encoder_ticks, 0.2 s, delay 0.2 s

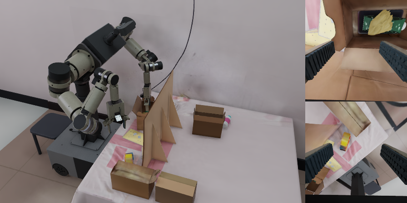R joints -148 -61 47 105 88 -132 -65, 329 -438 382, -1 -1 -100, -69 -72 2, 76. L joints -17 108 131 60 -31 -109 -62, 317 62 189, 6 -8 -100, -19 98 -9, 71. Camera 886 -1413 1325, -28 78 -56, 94 34 0
367,1348,2579,3245,3051,541,1308,76,1854,3275,3543,2732,1691,802,1343,71

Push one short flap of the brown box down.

367,1348,2579,3245,3051,541,1308,76,1832,3315,3546,2658,1699,839,1347,70
